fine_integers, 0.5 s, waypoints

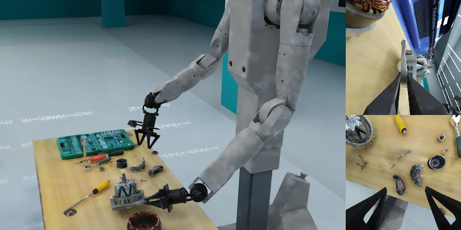R 517 -170 139, 30 27 -92, 27 -94 -18, 87. L 608 188 59, 88 -41 -23, 6 -40 92, 14. Base. Camera 965 1520 926, -31 -89 -34, -94 33 0
51695,-17030,13892,-28454,-3508,-4984,8689,60790,18849,5885,17836,7482,10268,1381,0,0,0

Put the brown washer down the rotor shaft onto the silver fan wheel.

44534,-27421,12128,-30052,-1428,-4685,8826,60815,18826,5895,17831,7483,10245,0,-2,0,7
